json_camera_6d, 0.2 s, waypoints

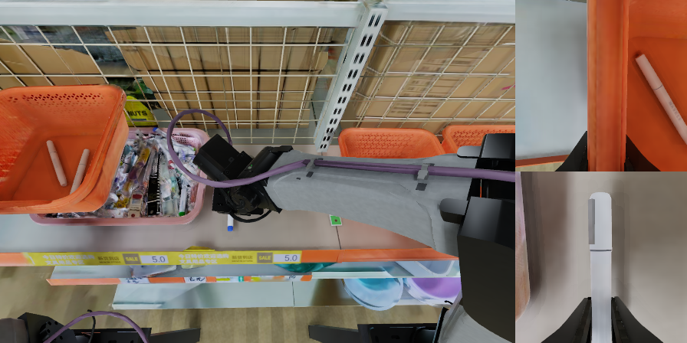R -60 71 548, -27 25 93, 96 13 25, 12. L -485 -38 407, 19 18 97, 97 -15 -17, 13. Camera 553, 1 -53 -85
{"right": {"position": [-0.060, 0.071, 0.548], "rotation": [0.058, -0.961, 0.270, 0.960, 0.127, 0.248], "gripper": 0.012}, "left": {"position": [-0.485, -0.038, 0.407], "rotation": [-0.119, -0.972, 0.202, 0.974, -0.153, -0.165], "gripper": 0.013}}

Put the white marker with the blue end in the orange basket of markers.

{"right": {"position": [-0.057, 0.033, 0.505], "rotation": [0.075, -0.969, 0.237, 0.944, 0.146, 0.297], "gripper": 0.000}, "left": {"position": [-0.485, -0.038, 0.408], "rotation": [-0.119, -0.972, 0.204, 0.974, -0.154, -0.166], "gripper": 0.000}}
